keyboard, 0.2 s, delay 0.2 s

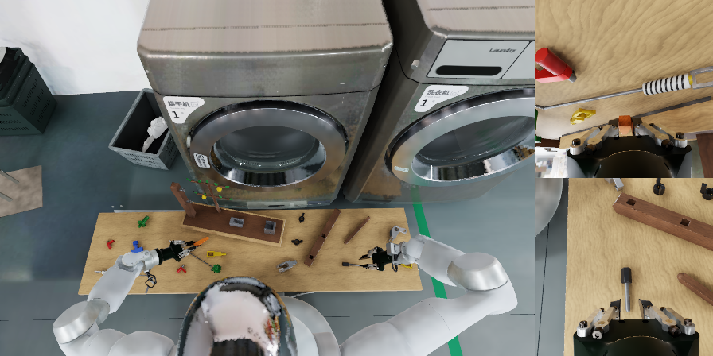R 362 1334 306, -49 87 5, 9 -1 100, 25. L -333 1354 396, 75 50 43, -51 3 86, 16. Camera 1491, -2 88 47, 100 2 0

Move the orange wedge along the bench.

L> f6 x16
